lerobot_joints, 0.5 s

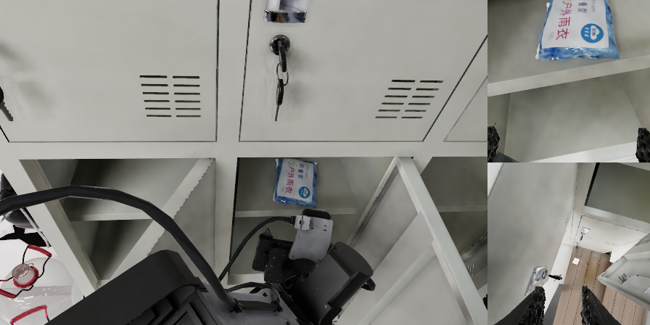R joints -22 49 51 -64 -19 -32, 206 -300 388, 52 14 -84, 25 -97 -1, 27. L joints -57 133 76 19 -44 -22, 390 -111 225, 88 -11 -46, -17 -98 -9, 93. Camera 77 36 767, 68 -10 -73, -7 -100 7
{"right_j1.pos": -21.6, "right_j2.pos": 49.1, "right_j3.pos": 51.3, "right_j4.pos": -64.4, "right_j5.pos": -19.0, "right_j6.pos": -31.7, "right_grip.pos": 28, "left_j1.pos": -57.3, "left_j2.pos": 133.1, "left_j3.pos": 76.4, "left_j4.pos": 18.8, "left_j5.pos": -43.7, "left_j6.pos": -22.1, "left_grip.pos": 99}

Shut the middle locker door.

{"right_j1.pos": -21.6, "right_j2.pos": 49.1, "right_j3.pos": 51.3, "right_j4.pos": -64.4, "right_j5.pos": -19.0, "right_j6.pos": -31.7, "right_grip.pos": 29, "left_j1.pos": -61.6, "left_j2.pos": 118.4, "left_j3.pos": 62.7, "left_j4.pos": 23.9, "left_j5.pos": -45.0, "left_j6.pos": -22.5, "left_grip.pos": 100}
